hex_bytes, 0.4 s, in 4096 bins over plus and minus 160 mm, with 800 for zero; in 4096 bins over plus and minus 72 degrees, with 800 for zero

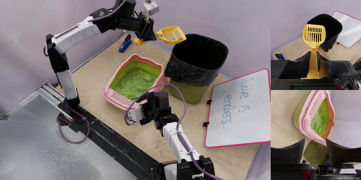R 53 780 559, -49 54 69, -17 -83 53, 78. L 81 544 763, 87 38 31, 33 2 -94, 24. Camera 938, 0 78 63, 100 0 0

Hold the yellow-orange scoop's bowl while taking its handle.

79391A81273C8868381EE6B381A5FF85A79E7D5FF1
